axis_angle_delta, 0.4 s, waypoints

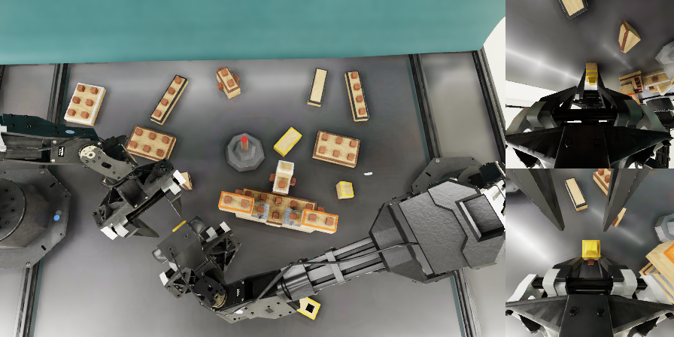R -55 110 17, 55 43 -72, 62 -78 1, 30. L -28 146 95, -39 -31 -87, 63 -77 -1, 50. Camera -120 -7 704, 29 -2 -96, -3 -100 1

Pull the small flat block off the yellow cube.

right position: -0.6 0.1 0.2; rotation: 0.36 -0.04 0.93 1.0; gripper: 0.0
left position: 0.0 0.2 -0.5; rotation: 0.69 0.53 0.50 0.8
